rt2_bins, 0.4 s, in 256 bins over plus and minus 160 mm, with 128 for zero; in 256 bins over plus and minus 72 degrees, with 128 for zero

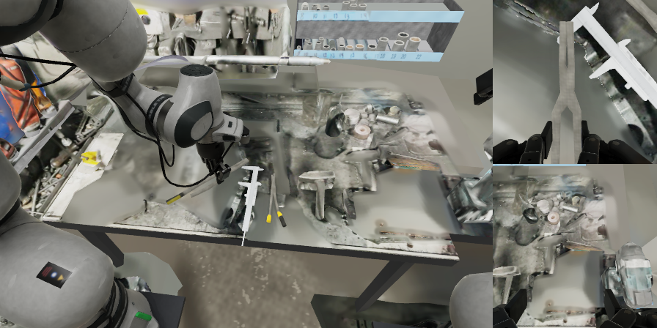R 355 -376 391, 48 1 -88, 0 -100 -1, 89. L 405 188 53, 0 0 -100, -70 -71 0, 35. Camera -103 2 704, 65 12 -75, 13 -99 -4

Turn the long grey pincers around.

0 128 128 128 128 128 128 1 131 128 127 128 128 172 254
